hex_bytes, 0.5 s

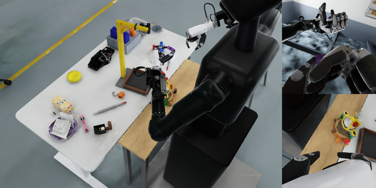R 294 885 1037, -22 79 -57, -97 -18 13, 33, tips -15 117 192, -16 177 201, -26 128 150, -48 134 143, -69 139 137. L 158 829 963, 72 -36 59, -55 21 81, 48, tips 58 121 193, 60 191 202, 60 135 146, 80 139 136, 101 145 128. Camera 1143, 0 78 62, 100 0 0

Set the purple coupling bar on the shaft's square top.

90172C874876A5890B9C4800800800800800800800800800800800800800800800800800800800800800FFF800800800800800800800800800800800800800800800
